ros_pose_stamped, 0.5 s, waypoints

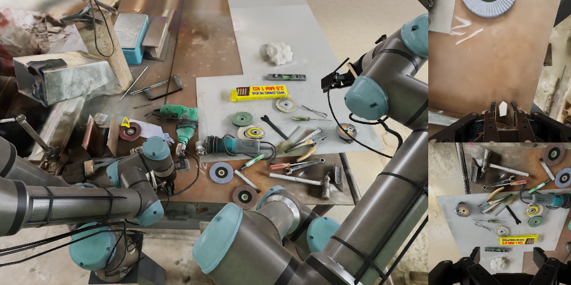R 371 -389 434, 48 0 -88, 1 100 1, 87. L 258 157 16, 0 0 -100, -98 -20 0, 29. Camera -160 -17 969, 55 0 -83, -2 -100 -1
right_pose: {position: {x: 0.3711, y: -0.3891, z: 0.4338}, orientation: {x: 0.005, y: 0.969, z: 0.002, w: 0.246}}
right_gripper: {position: 0.0870}
left_pose: {position: {x: 0.2582, y: 0.1574, z: 0.0156}, orientation: {x: -0.776, y: 0.631, z: -0.002, w: 0.000}}
left_gripper: {position: 0.0285}

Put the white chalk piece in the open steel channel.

left_pose: {position: {x: 0.2574, y: 0.1576, z: 0.0119}, orientation: {x: -0.775, y: 0.632, z: -0.001, w: 0.000}}
left_gripper: {position: 0.0280}
